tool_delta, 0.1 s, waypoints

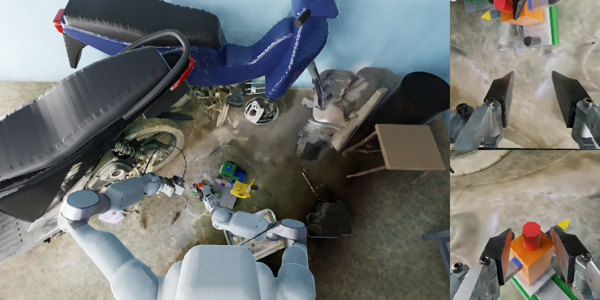R -131 1406 461, -42 52 75, 87 0 49, 40. L -226 1366 450, 36 89 28, -44 43 -79, 37. Camera 1557, 1 90 44, 100 -1 0

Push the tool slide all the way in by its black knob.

R496512429500500500499 L500500503500500496501
